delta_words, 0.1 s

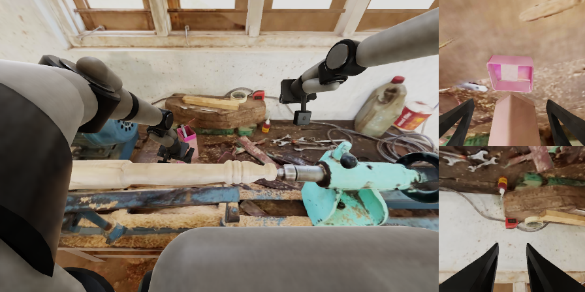R 237 308 530, -5 76 65, -100 0 -8, 35. L -167 545 447, 5 99 14, -96 1 28, 88. Base. Camera 637, 0 72 70, 100 0 0

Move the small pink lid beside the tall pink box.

R open 1 L left 3 up 15 away 5 tipnear 1 ccw 2 tipleft 1 open 2 B500500500
